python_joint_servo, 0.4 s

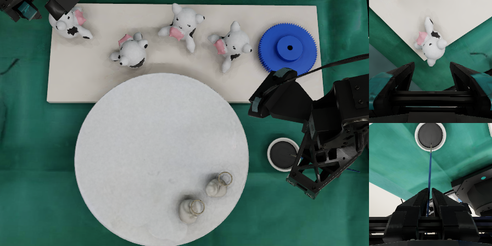R joints 7 -8 33 13 78 42, -77 -231 139, -20 -25 -95, 78 -63 0, 3. L joints 42 -4 30 -1 64 79, 204 231 122, 1 0 -100, -79 61 -1, 56. Camera -126 8 677, 20 -3 -98, 1 -100 3
right.servo_j([0.114, -0.143, 0.577, 0.233, 1.368, 0.725])
right.gripper.move(0.003)
left.servo_j([0.726, -0.077, 0.519, -0.018, 1.109, 1.384])
left.gripper.move(0.056)

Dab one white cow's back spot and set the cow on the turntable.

right.gripper.move(0.000)
left.servo_j([0.716, -0.048, 0.551, -0.020, 1.057, 1.385])
